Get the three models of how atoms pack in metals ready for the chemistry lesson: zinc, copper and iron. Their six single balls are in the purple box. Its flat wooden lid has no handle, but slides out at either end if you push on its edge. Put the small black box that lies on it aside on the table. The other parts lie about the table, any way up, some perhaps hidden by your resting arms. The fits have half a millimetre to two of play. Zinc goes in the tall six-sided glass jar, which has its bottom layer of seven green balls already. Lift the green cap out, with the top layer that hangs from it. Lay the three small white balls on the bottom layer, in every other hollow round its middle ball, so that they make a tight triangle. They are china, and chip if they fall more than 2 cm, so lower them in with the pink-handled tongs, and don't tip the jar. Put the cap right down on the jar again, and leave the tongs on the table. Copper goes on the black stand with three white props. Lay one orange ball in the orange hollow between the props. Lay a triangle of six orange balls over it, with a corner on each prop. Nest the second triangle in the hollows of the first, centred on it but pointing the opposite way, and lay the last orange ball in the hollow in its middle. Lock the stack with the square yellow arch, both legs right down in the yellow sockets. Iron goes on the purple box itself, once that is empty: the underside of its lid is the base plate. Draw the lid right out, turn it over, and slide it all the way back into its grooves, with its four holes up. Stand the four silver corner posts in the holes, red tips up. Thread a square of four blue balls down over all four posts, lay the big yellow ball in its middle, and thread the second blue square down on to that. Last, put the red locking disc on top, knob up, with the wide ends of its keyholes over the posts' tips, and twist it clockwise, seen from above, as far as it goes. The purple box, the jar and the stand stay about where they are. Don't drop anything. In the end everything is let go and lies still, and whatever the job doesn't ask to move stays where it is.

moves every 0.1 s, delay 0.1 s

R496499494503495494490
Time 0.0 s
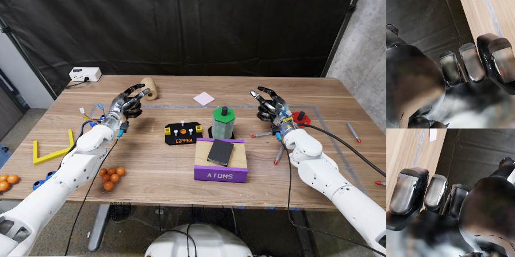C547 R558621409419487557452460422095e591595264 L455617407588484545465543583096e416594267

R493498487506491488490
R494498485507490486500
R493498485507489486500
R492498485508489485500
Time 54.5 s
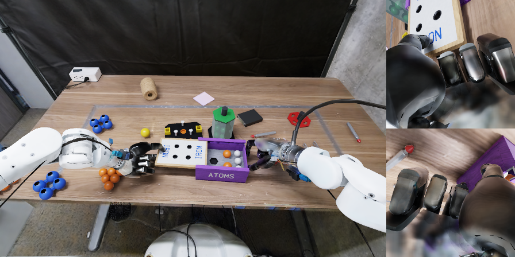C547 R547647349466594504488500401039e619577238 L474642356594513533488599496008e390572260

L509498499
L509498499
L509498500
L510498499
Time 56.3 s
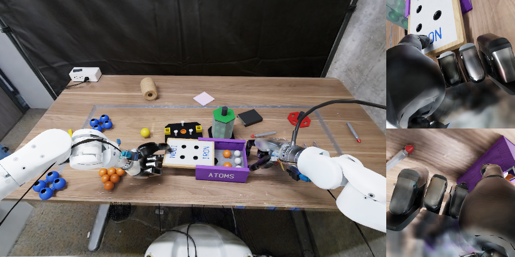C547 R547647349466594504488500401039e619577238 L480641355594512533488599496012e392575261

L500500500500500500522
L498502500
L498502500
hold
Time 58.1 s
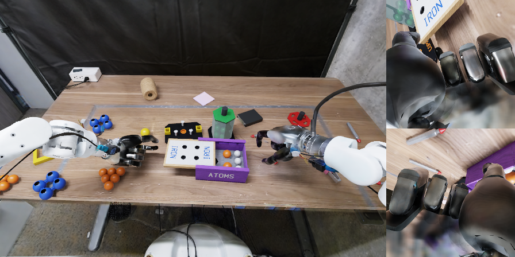C547 R558634348478597513511516402045e628560235 L467636360597518514480596519034e387566264

R528502500509487489500e502491489 L518476513513515507500
R528501501509487490500 L520476513513515506500
R528501502509488489500 L521478511512515506500
R528502501509488489500e501495493 L521479511512515506500
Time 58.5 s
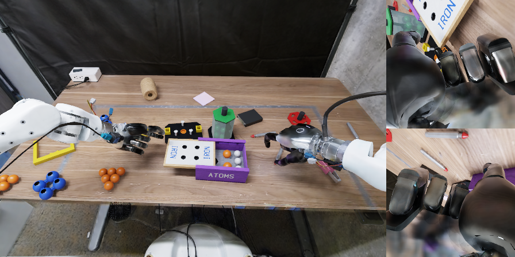C547 R567634348489597523534525409045e629556232 L473628364596527497476589539034e388564270

R526501501510487489500e500499492 L522478511513516506500
R527500502510488490500 L522478511513516506500
R527500503510488490500 L523478511513515506500
R527501502509487490500 L523478510512515506500
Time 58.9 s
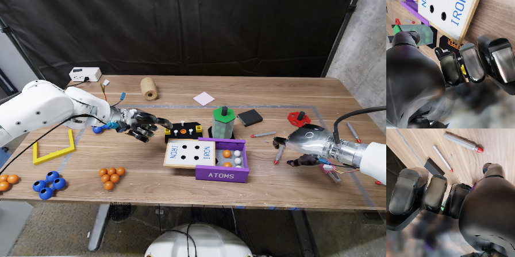C547 R575634347497593536555531422045e630554230 L480622368591538483478578559034e390563277

R527501501509487489500 L524479510512515506500
R527501502510487489500e499502498 L524479511513515506500
R525501502509487490500e498505497 L524479510513515506500
R525499504510488491500 L524480509513516506500
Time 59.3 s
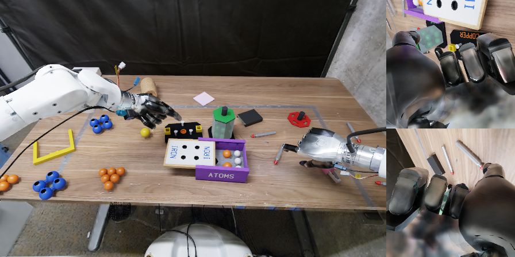C547 R584636346502588547574530440045e630552230 L488616372582550472485565574034e393562284

R525497506511488490500 L524481510513516506500
R525500504510488490500 L524482511512515506500
R525501502509487490500 L523482511512515506500
R526501502510487490500 L524482510513515506500
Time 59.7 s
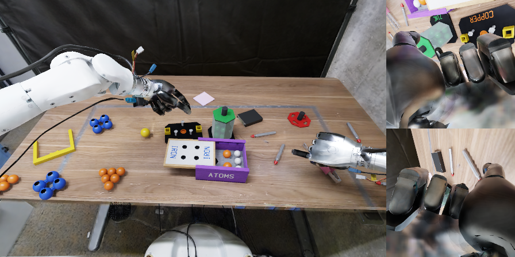C547 R592636347503580560588526460045e630552231 L497610375569563465498550586034e397559291

R525501503510487490500e499505502 L524482511513515506500
R524503502510487490500e498507502 L525484510512515506500
R523500504510488491500 L525485510512515506500
R524500504510487490500 L525485510512515506500
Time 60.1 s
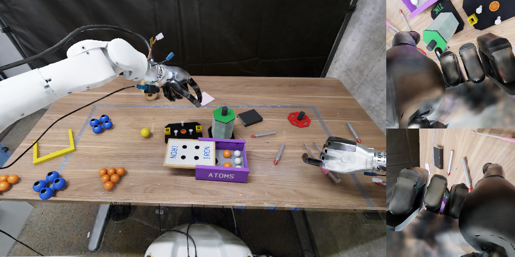C547 R601637346501571571597517481045e630553233 L505605379556575464513535593035e403556299

R524502503510487490500 L525486510512515506500
R524503503510487490500 L526488511513515507500
R524504502510487490500 L526490511512515507500
R524504503510487489500 L527493510512515506500
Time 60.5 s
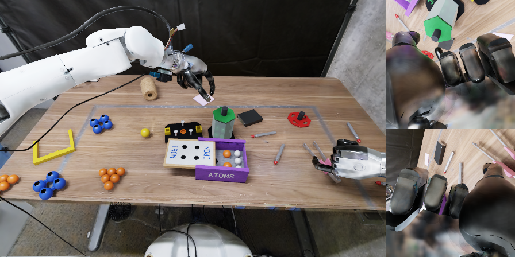C547 R610639346494559580600503505045e631552238 L516602383539587468532520593035e411553307

R524505503510487489500 L527495510512515506500
R519510504509488491500 L526503509512515507500
R517520500507489491500 L524508508512515507500
R511517497503494494500 L518514506511514506500
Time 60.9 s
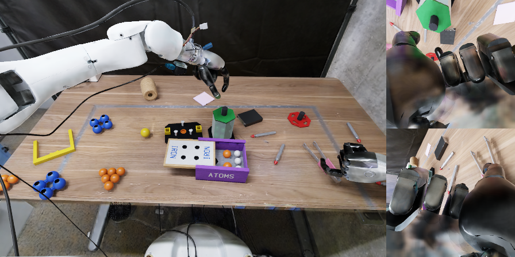C547 R615643347488551585598491519045e631551244 L523604386526594476547509588035e418551313

R506506500501498497500 L513515504510512505500
R503498503 L508513502508509504500
R503497503 L505511501505506502500
R503498502 L503509501503505502500
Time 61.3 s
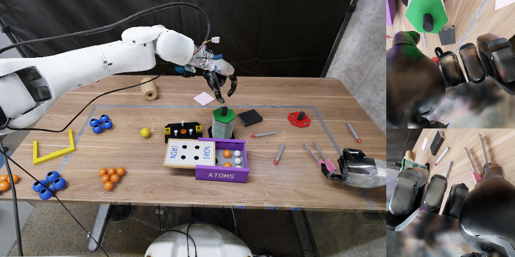C547 R616645346487551585597489521045e631552248 L527609387518597484559503581035e423551315

R503498502 L501509501503503502500
R502499501 L502506501503503501500
L502506500502503500500
L502507500502503501500
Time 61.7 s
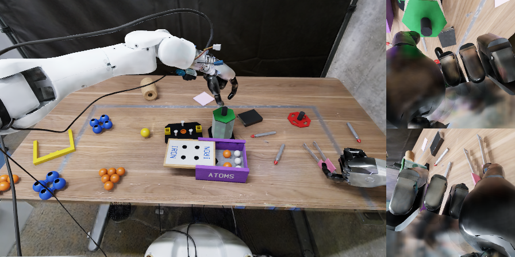C547 R617645347488550586597489521045e631552248 L527613388514598487562501578035e424551315

L501507500502502501500
L502505499
L502501500
hold
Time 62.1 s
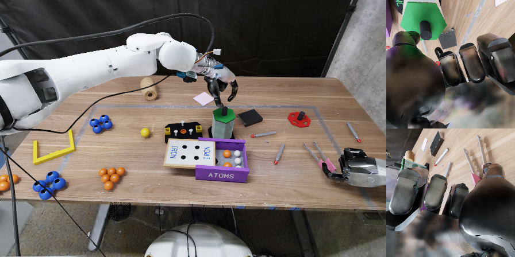C547 R617645347488550586597489521045e631552248 L527614388514598488563501577035e425551316

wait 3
R500507500
R499513500
R499514500
R499508501
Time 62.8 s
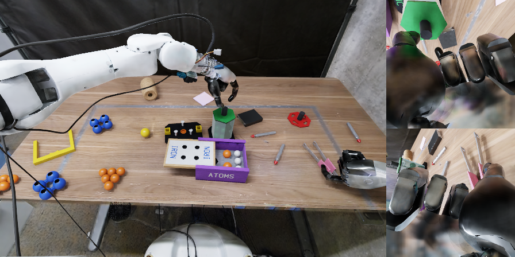C547 R617648346488550586597488521045e630554249 L527614388514598488563500577035e425551316

R499506501
R499507500
R499508500e499503508
R500509500e499503509
